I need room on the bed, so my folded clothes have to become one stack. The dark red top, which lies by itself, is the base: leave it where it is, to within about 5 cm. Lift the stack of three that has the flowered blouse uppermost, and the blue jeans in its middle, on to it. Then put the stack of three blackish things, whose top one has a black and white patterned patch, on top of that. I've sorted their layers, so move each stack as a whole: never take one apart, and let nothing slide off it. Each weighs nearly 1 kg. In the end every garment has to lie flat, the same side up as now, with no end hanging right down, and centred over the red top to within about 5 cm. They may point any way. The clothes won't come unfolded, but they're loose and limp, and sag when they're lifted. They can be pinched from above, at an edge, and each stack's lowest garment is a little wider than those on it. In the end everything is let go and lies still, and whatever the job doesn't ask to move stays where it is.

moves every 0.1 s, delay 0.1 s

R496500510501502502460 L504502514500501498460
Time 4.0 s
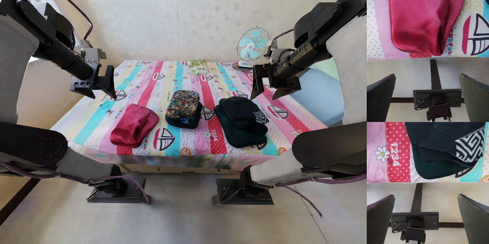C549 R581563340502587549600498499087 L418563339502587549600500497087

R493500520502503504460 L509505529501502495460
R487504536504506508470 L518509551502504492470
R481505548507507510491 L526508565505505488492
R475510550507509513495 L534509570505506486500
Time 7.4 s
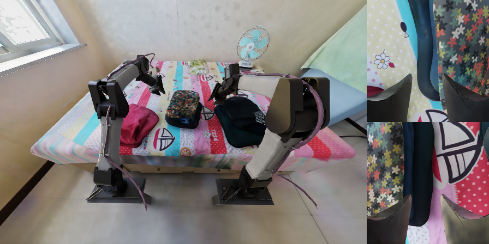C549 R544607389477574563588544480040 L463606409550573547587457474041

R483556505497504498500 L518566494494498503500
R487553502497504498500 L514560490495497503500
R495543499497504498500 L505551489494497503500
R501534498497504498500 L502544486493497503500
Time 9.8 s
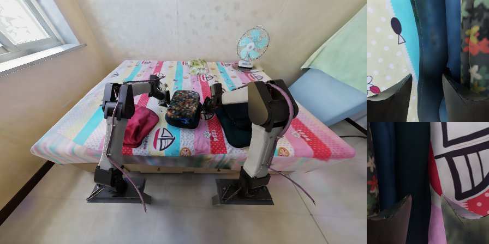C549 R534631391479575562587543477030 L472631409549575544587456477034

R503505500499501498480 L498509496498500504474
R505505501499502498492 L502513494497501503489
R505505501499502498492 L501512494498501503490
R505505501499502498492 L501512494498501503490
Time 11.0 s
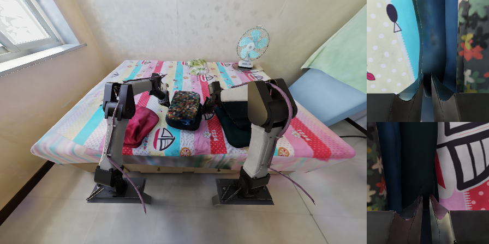C549 R534630388481581556589539475009 L472629405544580540590460481010

R500464514509502502492 L502468512507501496491
R500464514509502502492 L502468512507502496491
R500464514509502502492 L502468512507501496491
R500464514509502502492 L502468512508501496491
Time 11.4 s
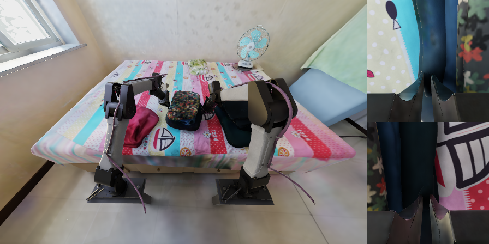C549 R534630388481581555589538475009 L473629404544581538590460482010

R500467513509502502492 L502470511508502496491
R501473512508502502492 L503473509507502496491
R502483510506501501492 L502476508506502497491
R502492507503501500492 L501481505505501498491
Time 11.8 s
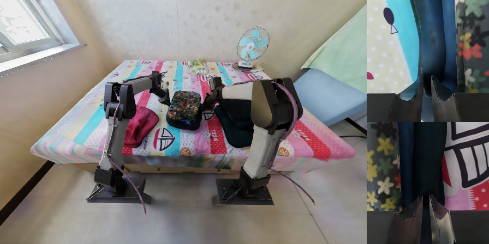C549 R533623389480578559588541476009 L474626406545580540589460480010

R502495506 L500486503503501498491
R501495505 L499488502503501499491
R501496505 L500489501503501499491
R501497504 L500490500
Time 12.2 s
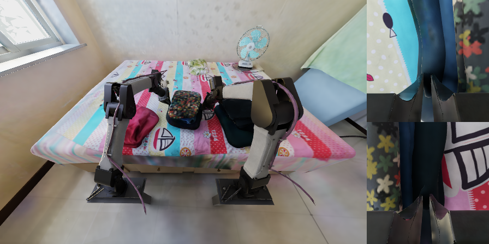C549 R533622390480577560588541476009 L474624407546578541589459479010

R501498503 L499491500
R500499502 L499492499
L499494499
L499496499
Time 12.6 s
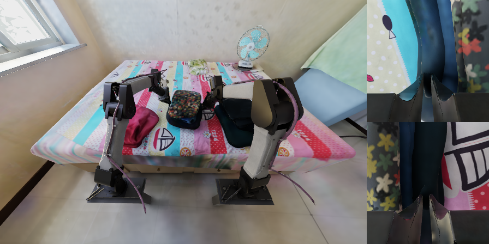C549 R534621391480577561588541477009 L474623407547578542588458478010

hold
L499502499
L499504499
L500507498
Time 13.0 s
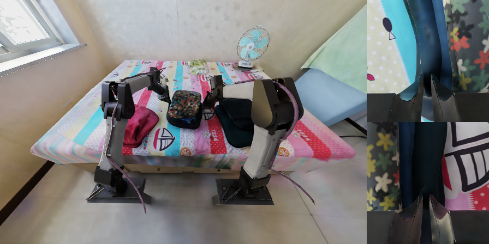C549 R534621391480577561588541477009 L474620407548576544588458477010

L500507498
L500507498
L500506498
L500506498
R496487498 L497493497498500499492
R493472496 L493478496498500497492
R485452495 L486458494498500494492
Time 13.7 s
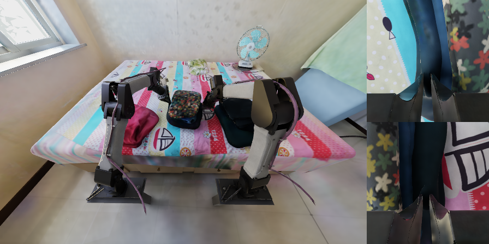C549 R534620390480578560588541476009 L473620407547577542588458478010

R480436496504500500492 L481439496500500491492
R471426496507500500492 L473432496502500488492
R466424494508500500492 L468431495503500486492
R462440489507500500492 L465446490503500490492
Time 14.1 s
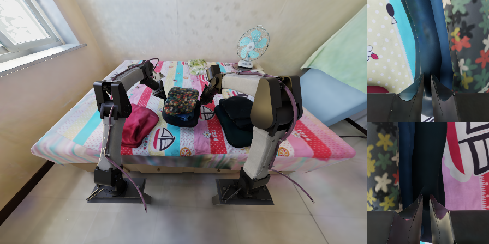C549 R526607388479580556588540475009 L466608403552576538585451482010

R461458486506500500492 L464461488504500494492
R468474486504500499492 L471474488503500497492
R467484483 L471485485501501499492
R464488481 L467494484500501501492
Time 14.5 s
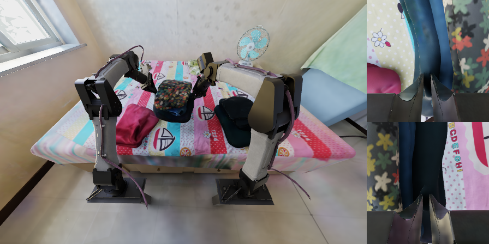C549 R514595386479577560588542478009 L453595400555572542583447481010

R459491480 L462498483500500502492
R469493485 L472499487
R469498486 L472498486
R467504484499499497492 L470499485499500501492
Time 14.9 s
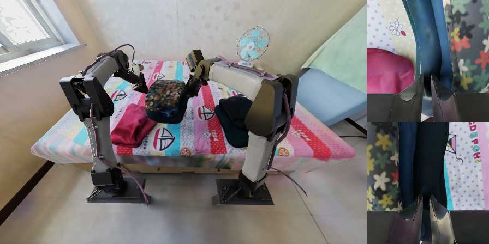C549 R503590381478575562587544479009 L442594396553573543584450480010

R460507482498499497492 L463500482
R469510488498499497492 L470501487499499501492
R469511487498499496492 L470501487500499501492
R468511485498499496492 L470501486
